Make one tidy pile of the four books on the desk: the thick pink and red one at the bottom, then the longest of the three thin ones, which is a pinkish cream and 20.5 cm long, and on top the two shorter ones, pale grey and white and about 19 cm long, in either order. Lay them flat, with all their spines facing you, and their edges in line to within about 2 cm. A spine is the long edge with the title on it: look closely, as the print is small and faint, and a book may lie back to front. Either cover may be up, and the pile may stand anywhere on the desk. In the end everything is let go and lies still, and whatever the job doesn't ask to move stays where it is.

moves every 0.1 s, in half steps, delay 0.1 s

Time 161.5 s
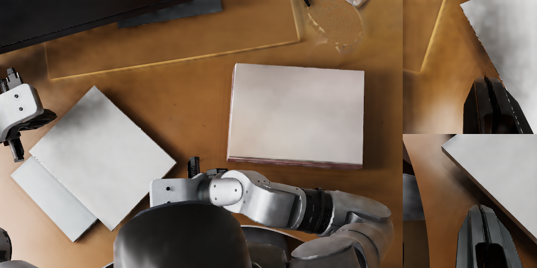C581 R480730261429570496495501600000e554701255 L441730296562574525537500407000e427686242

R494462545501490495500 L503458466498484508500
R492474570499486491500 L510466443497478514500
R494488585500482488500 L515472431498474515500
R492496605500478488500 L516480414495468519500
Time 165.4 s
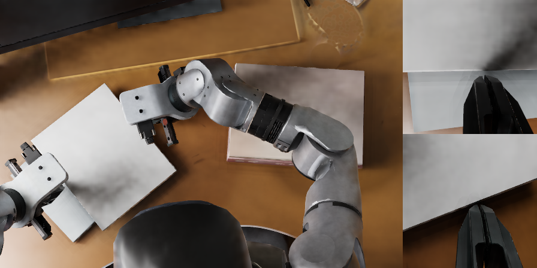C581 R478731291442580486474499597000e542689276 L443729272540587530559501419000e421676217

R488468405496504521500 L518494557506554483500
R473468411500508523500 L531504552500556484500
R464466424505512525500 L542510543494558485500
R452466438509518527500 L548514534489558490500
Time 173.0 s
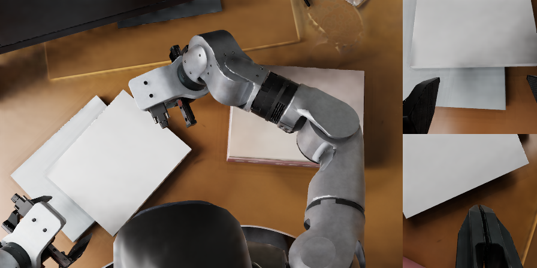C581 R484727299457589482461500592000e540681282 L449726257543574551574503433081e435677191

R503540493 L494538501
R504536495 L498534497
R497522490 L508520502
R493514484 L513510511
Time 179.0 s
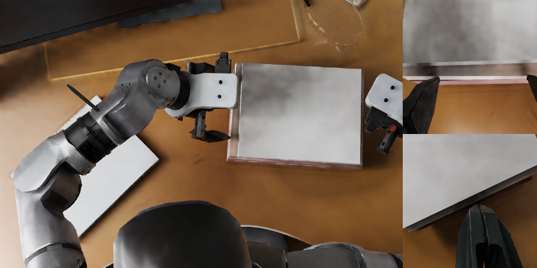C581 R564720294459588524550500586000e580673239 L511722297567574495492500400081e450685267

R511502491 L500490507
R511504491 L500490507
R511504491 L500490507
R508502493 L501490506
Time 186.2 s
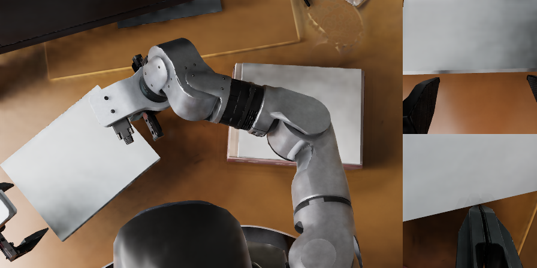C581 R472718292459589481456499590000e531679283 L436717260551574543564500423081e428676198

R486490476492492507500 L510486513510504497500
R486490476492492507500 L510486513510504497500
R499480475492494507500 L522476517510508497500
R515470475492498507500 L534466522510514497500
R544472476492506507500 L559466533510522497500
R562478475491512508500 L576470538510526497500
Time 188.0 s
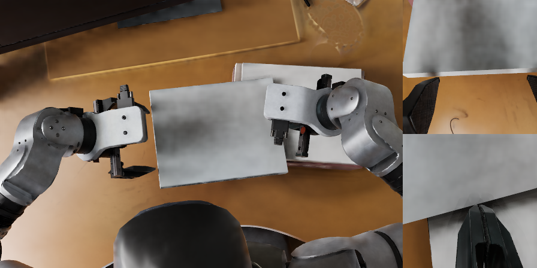C581 R534717291458590508520501598000e576675252 L485713286568573504506499400081e429683249

R567472500506510518500 L627490534505534492500
R570474505506508515500 L630486535505532492500
R569476510505500513500 L627482527507526491500
R566482514504494511500 L624476522509520492500
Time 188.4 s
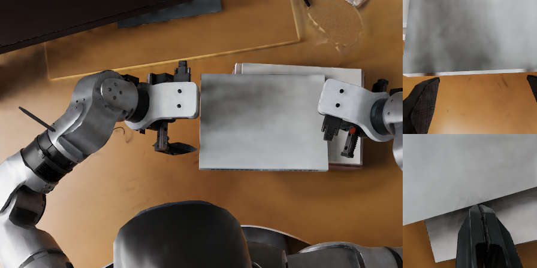C581 R551715292457589515533500594000e579673243 L502715293567574494495496400081e442685262

R550492510503490510500 L607478511510516489500
R538502505502490508500e503484505 L593480503510514489500
R512512497500490507500e502484503 L564490499510512489500
R498520492498492508500 L545498497509512492500
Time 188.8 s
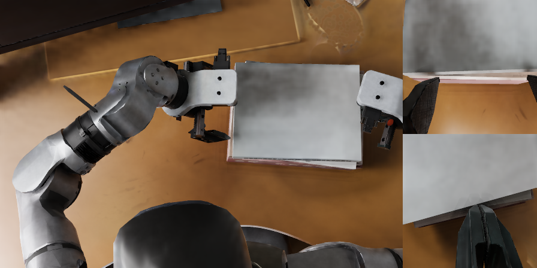C581 R561716295457589516532498595000e580672242 L512717296567574495495498400081e451685267

R489520490496496509500 L529496494508512493500
R489512490497496507500 L525498495507510496500
R501506490497498502500 L513496499506506499500
R510506489497500499500 L502496503504502500500
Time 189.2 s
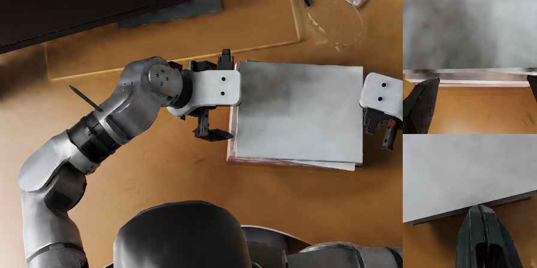C581 R561719295456588516531499595000e580671243 L512720296567574495494499400081e451686267

R523500488e503480498 L490488506
R535496489e503476498 L482482506
R528494493 L488478507504504500500
R513496495 L502478503505506497500
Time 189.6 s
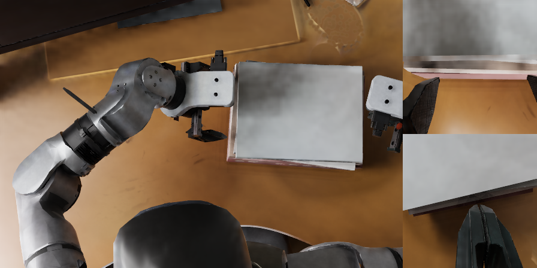C581 R565718294456588515530499595000e580670243 L509720297566575495494498400081e450686266

R508498493 L511480503505504497500
R508498493 L510480506505504497500
R507498496 L510482506505502497500
R507498496 L509484507506502499500
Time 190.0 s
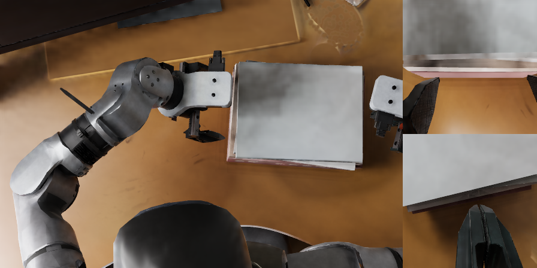C581 R565719293456588515530499595000e580669243 L509719296567574495493499400081e450685266

R505498497 L508486505
R502498496 L507490503
L505494501
hold
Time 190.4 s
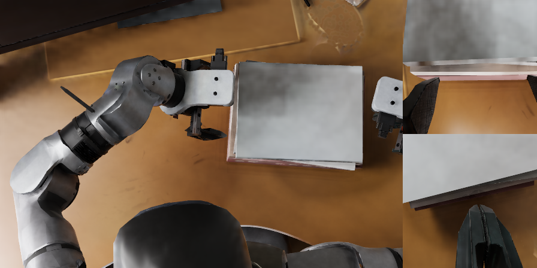C581 R566718293456589514531500595000e580669242 L510718297567574495492501400081e450685267

hold
hold
hold
R512516516503516510500 L485516502
R523532531507532519500 L470530504
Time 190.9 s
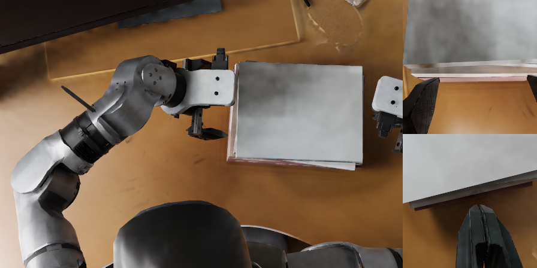C581 R566718294455588516532500595000e580671243 L510718297567574496492501400081e450685266

R521556539506542518500 L473554505
R514574531502542511500 L481570504
R496564521497526502500 L503560498
R487550510496512498500 L516544495
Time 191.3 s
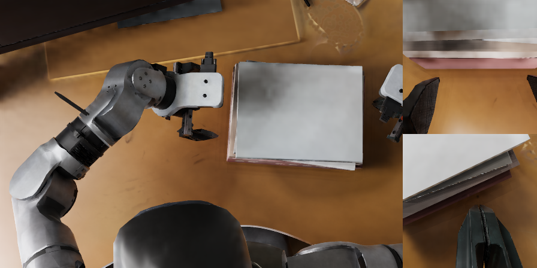C581 R567727301452582531554500584000e578677244 L507727298568573496493501400081e449688264

R479526503 L522524494
R474516499 L520516495
R470504501499494503500 L523504488497504499500
R466502502500490507500 L529496483499506494500
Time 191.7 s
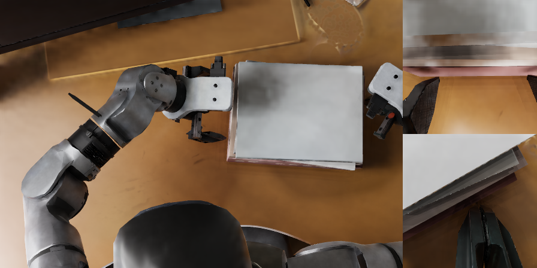C581 R566730302455584531557500582000e577679245 L510729298567574496493501400081e452690264

R464500505501482509500 L531492477499502491500
R459500510502476511500 L532490472501498490500
R459502513503472510500 L532490467499494491500
R458502511502470511500 L530488464498492489500
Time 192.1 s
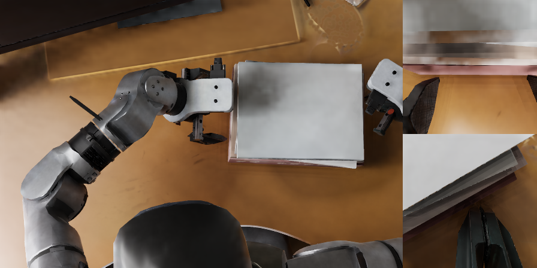C581 R565730304454584529553500585000e576680248 L510730297566575501499502400081e451691263

R457504509501468509500 L530488464498492489500
R457504507499468510500 L531486466498494489500
R459504501499472510500 L531486470498498489500
R461506497498476508500 L531486474501500490500
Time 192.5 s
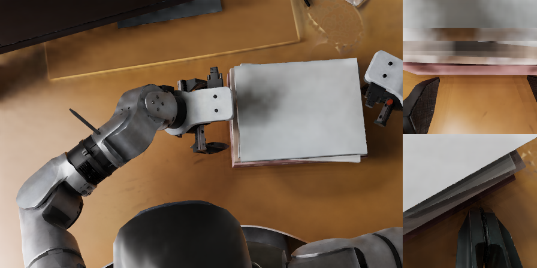C581 R564730307451583525545499589000e574681253 L510730294566575506509501400081e449693261

R472506496499484505500 L520492483500500493500
R483506494497488502500 L511498487500502496500
R500502496498490501500 L495496487498502497500
R516496495497492499500 L478492487
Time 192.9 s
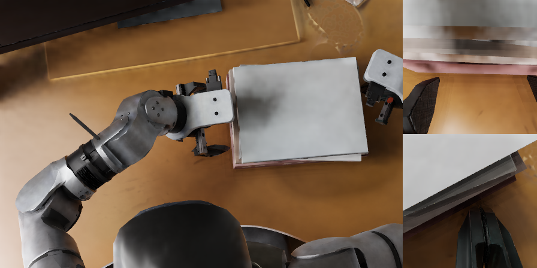C581 R564730307449583523541500591000e574681255 L510730293566575509511502401081e448693259

R514498496497494499500 L482494490
R511502498 L485500495
R503504498 L499502494
R499504498 L500504493
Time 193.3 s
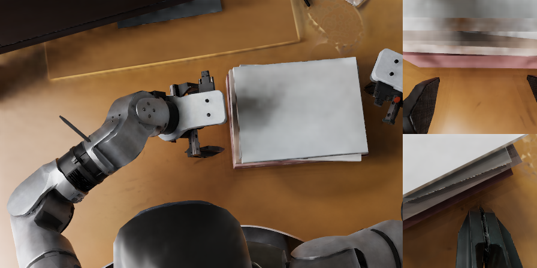C581 R566729307448582522540501591000e573680256 L508728293567574508510502401081e446693259

R499504498 L499504494
R497504499 L499504494
R497504499 L500504496
R497504499 L500504496
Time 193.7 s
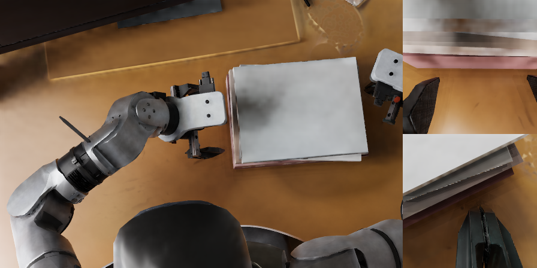C581 R566729306449583521539501592000e573680256 L508728292567574508510501401081e446693259

L499502498
hold
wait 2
R509480495500500500540 L482480497
R518458492500500500540 L465460493
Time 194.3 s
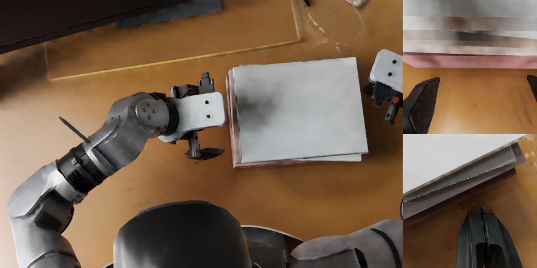C581 R566729306449584521538501592010e574679256 L507728292567574507510500400081e444692258

R533430485501502502540 L444430492
R537410487502502503540 L438412490
R533416490502502503538 L442418493
R525430495505502504523 L455432492
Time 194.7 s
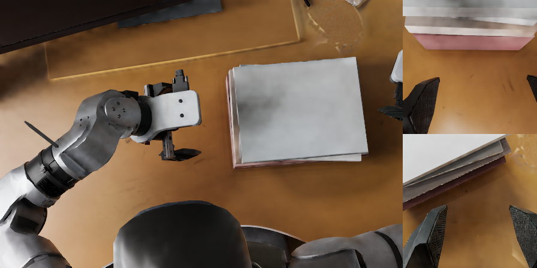C581 R572717303450584520538501593074e576674254 L496716290566574507510501400081e437688257

R514460496502502503508 L477460497
R508478498e505478497 L489480502
R503490501e503484498 L499492503
R503494501 L498494504
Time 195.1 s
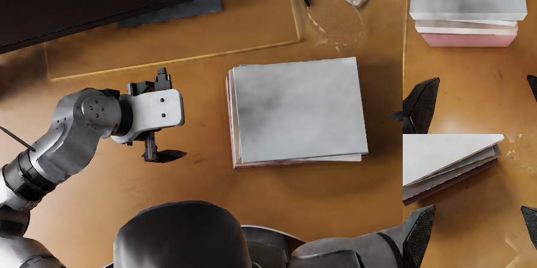C581 R574712303450584520538501593081e577671253 L493712289567574506509500400081e434685256

L499496505
R501496502 L497496507
R501496502 L499498505
L498498504
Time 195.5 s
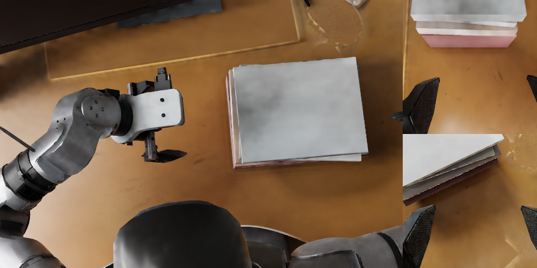C581 R574712303449584520538501592081e577670253 L493711289568573507509501400081e434685256

hold
hold
hold
hold
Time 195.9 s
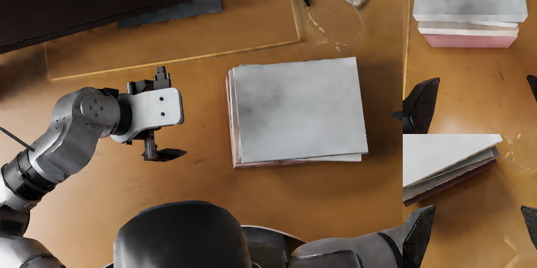C581 R574712303449583521539501592081e577670253 L493711290568573507510501400081e434685256

hold
hold
hold
hold
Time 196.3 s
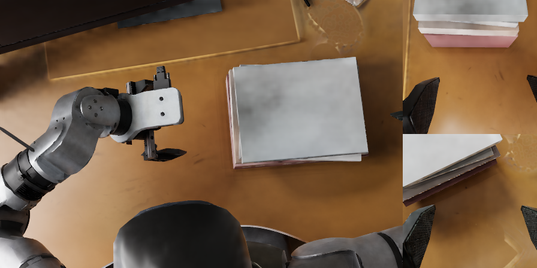C581 R574712303449583521539501592081e577670253 L493711290567573507510501400081e434684256

hold
hold
hold
hold
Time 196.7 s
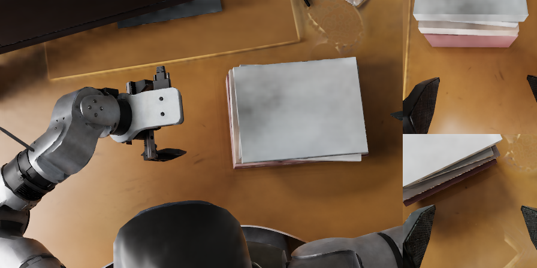C581 R574712303449583521539501592081e577670253 L493711290567573507510501400081e434684256

hold
hold
hold
hold
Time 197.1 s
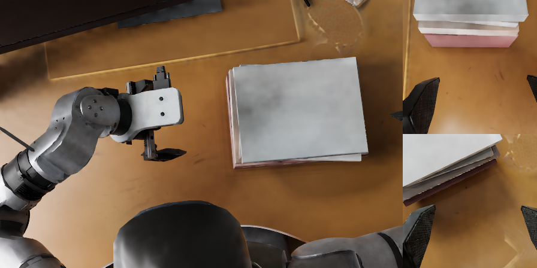C581 R574712303449583521539501592081e577670253 L493711290567573507510501400081e434684256

done
